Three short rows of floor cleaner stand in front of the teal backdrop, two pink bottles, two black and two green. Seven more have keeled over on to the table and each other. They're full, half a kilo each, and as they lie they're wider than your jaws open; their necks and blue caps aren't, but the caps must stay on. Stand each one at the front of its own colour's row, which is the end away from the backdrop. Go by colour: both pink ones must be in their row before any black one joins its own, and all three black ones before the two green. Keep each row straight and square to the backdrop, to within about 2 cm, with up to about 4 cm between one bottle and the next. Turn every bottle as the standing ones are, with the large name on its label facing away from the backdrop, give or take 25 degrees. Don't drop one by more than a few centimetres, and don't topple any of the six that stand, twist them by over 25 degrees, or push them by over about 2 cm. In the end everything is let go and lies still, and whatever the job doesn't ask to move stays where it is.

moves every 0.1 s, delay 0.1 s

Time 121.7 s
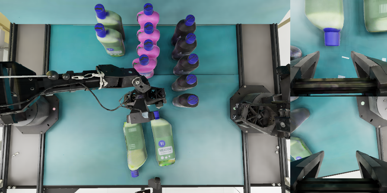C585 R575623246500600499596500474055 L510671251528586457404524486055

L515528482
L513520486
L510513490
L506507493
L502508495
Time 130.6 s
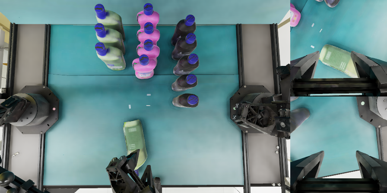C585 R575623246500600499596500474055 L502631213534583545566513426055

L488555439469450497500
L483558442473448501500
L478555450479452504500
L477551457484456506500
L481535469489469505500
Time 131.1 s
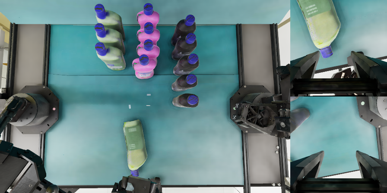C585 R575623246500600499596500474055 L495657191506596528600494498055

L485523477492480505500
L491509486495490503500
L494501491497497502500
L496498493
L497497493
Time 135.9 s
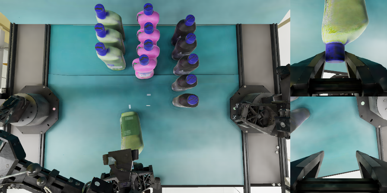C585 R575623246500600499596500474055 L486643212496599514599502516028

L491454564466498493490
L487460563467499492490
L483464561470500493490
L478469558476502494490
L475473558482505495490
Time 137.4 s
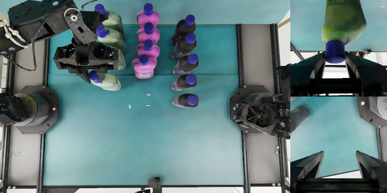C585 R575623246500600499596500474055 L463625274497589455600503500028

L506495501
L507495500
L505497500
L503498499
L502499499
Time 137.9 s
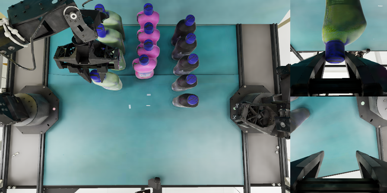C585 R575623246500600499596500474055 L465624274499590455600501500028

hold
hold
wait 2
L500503502
L500506506500499500490
L499515512499498500490
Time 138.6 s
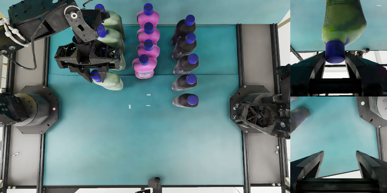C585 R575623246500600499596500474055 L465624275500590455600500499028

L497521517499497501490
L496525515499497502490
L495524510500497502490
L495519504
L496514501
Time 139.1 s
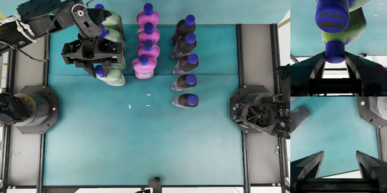C585 R575623246500600499596500474055 L466631280502590455600499502028

L495510500
L495510500
L495510500
L496510499
L497505499500500502528
L498501500500501501528
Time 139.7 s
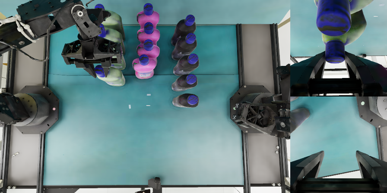C585 R575623246500600499596500474055 L466631280502590455600499503032

L498501500500501501523
L498502500500500501505
L497495502
L497488503
L489474501504500501500
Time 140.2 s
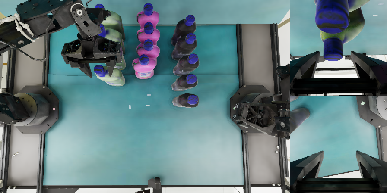C585 R575623246500600499596500474055 L466629280502589455600498501055

L481462498508500501500
L464462487515500500500
L450469476519501499500
L437489465522504500500
L431507463522506502500
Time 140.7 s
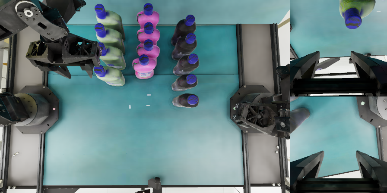C585 R575623246500600499596500474055 L451614273505597475600495499055

L434522469520508503500
L439532474517509504500
L456530485512507504500
L471526492508505505500
L484518498504502505500
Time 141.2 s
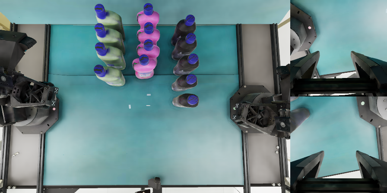C585 R575623246500600499596500474055 L428620261504600497599496486055

L492513501502500505500
L496510503501499505500
L497510504501499505500
L497510504501499505500
L497510504501499505500
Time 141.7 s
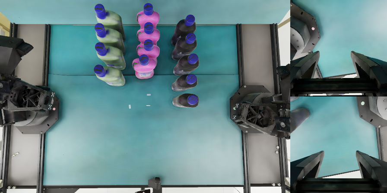C585 R575623246500600499596500474055 L427622261503600498599497485055

L499507502501499503500
L500505501
L500503500
hold
hold
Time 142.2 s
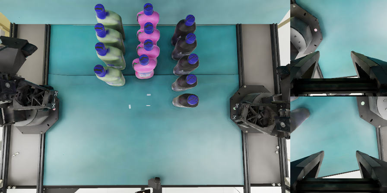C585 R575623246500600499596500474055 L426623261500600499599500486055

hold
hold
hold
hold
hold
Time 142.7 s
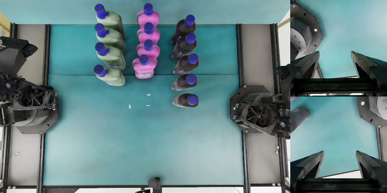C585 R575623246500600499596500474055 L426624261500600499599500486055

hold
hold
hold
hold
hold
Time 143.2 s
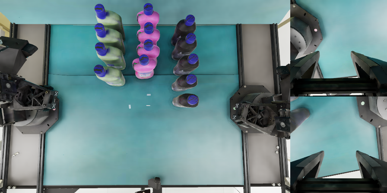C585 R575623246500600499596500474055 L426624261500600499599500486055

hold
hold
hold
hold
hold
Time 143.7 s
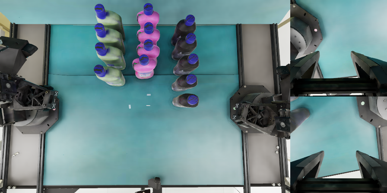C585 R575623246500600499596500474055 L426624261500600499599500486055

done
